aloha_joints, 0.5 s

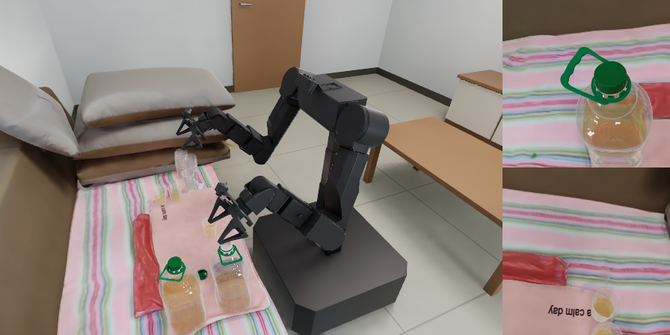R joints -22 13 -2 -114 -6 3 77, 610 -269 380, 85 -8 -51, 1 -99 16, 99. L joints 23 -12 2 113 5 -3 -78, 616 271 380, 84 9 -53, 1 -99 -15, 99. Torso joints 159. Base. Camera 755 889 1018, -30 -77 -56, -93 36 0
[0.404, -0.209, 0.034, 1.969, 0.093, -0.047, -1.368, 0.99, -0.381, 0.225, -0.026, -1.992, -0.108, 0.056, 1.345, 0.99, 0.159, 0.000, 0.000, 0.000]

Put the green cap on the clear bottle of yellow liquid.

[0.404, -0.209, 0.034, 1.969, 0.093, -0.047, -1.368, 1.00, -0.380, 0.225, -0.026, -1.992, -0.108, 0.056, 1.345, 0.99, 0.159, 0.024, 0.004, 0.001]
